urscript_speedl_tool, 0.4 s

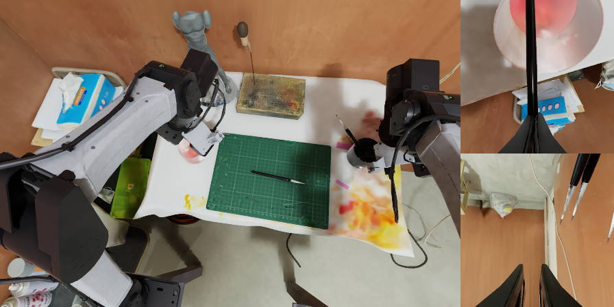R 373 459 166, 80 60 0, 0 0 100, 16. L -181 542 287, -38 90 23, -55 -1 -84, 4. Camera 638, -7 93 36, 100 8 0

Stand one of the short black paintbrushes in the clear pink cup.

speedl(in_tool([0.000, 0.000, 0.000, 0.00, 0.00, 0.00]), a=5) # right
rq_move(210) # right
speedl(in_tool([0.009, 0.005, 0.007, 0.01, 0.01, 0.00]), a=5) # left
rq_move(212) # left
